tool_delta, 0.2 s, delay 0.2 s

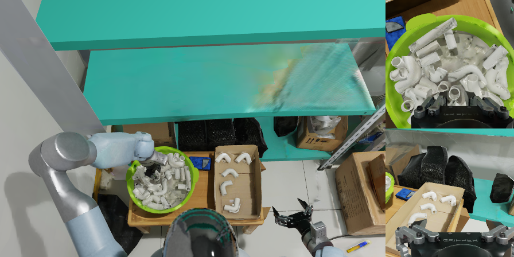R 330 1171 343, -23 56 79, 96 -1 29, 104. L -179 1270 496, 8 100 2, -38 5 -92, 30. Camera 1428, -2 87 50, 100 2 0

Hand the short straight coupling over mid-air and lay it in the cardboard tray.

L412561507494493533499
